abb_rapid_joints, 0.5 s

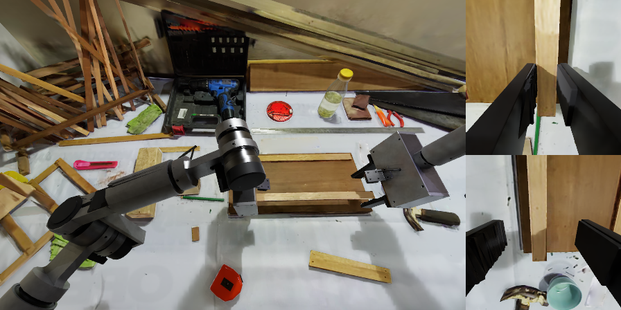R joints 35 44 -46 -79 140 61 -60, 436 -323 95, 0 16 -99, 100 2 0, 72. L joints -5 99 -39 -49 -74 97 13, 424 -21 69, 0 -15 -99, -100 -3 0, 20. Camera 243 21 611, 50 1 -87, 1 -100 0
T_ROB_R: MoveAbsJ [34.8,43.8,-46.5,-79.5,139.7,61.2,-59.9], vmax, fine, tool0;
T_ROB_R: g_MoveTo 72.0;
T_ROB_L: MoveAbsJ [-4.7,99.3,-39.0,-49.4,-73.7,96.5,12.6], vmax, fine, tool0;
T_ROB_L: g_MoveTo 19.9;

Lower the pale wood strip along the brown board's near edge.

T_ROB_R: MoveAbsJ [32.2,44.2,-46.2,-80.3,138.7,58.5,-59.7], vmax, fine, tool0;
T_ROB_L: g_MoveTo 0.0;
